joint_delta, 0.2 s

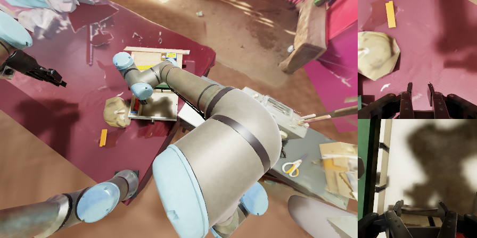R joints 123 -51 77 -117 -90 -58, 527 205 53, 0 0 -100, -100 -3 0, 68. L joints 106 -77 89 -102 -90 21, 519 586 236, 0 0 -100, 7 100 0, 30. Camera 180 -2 680, 30 -3 -95, -3 -100 2

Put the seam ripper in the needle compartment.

R525472471554504543488 L500500500500500500499
